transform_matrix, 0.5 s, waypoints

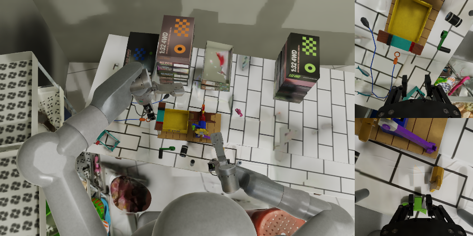R 368 -125 38, 46 1 -89, 19 -98 9, 21. L 508 143 210, 3 -12 -99, -96 -27 1, 30. Camera 68 54 1236, 38 -1 -93, 2 -100 2
right matrix: 0.865 0.195 0.462 0.368 0.213 -0.977 0.013 -0.125 0.454 0.087 -0.887 0.038; gripper: 0.021
left matrix: 0.271 -0.962 0.029 0.508 -0.954 -0.273 -0.125 0.143 0.128 0.006 -0.992 0.210; gripper: 0.030

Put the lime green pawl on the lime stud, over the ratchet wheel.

right matrix: 0.870 0.184 0.457 0.367 0.202 -0.979 0.008 -0.125 0.449 0.085 -0.889 0.021; gripper: 0.001
left matrix: 0.272 -0.962 0.028 0.508 -0.954 -0.274 -0.126 0.143 0.129 0.007 -0.992 0.210
